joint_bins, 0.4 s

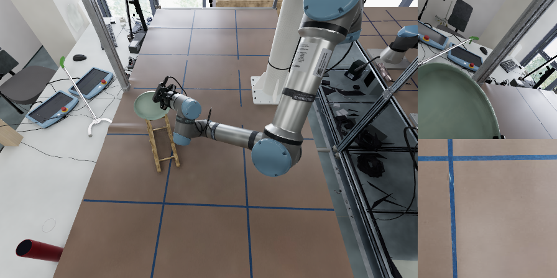R joints 92 -96 91 -91 132 -3, 419 -887 164, -9 -4 -100, -2 -100 4, 87. L joints -58 -106 -80 -187 -109 -71, 633 335 275, 57 -71 -41, -43 -69 58, 3. Camera 362 1114 1016, 3 -57 -82, -100 -3 -2

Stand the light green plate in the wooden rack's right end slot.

128 128 128 128 128 128 254 131 128 133 123 131 129 0
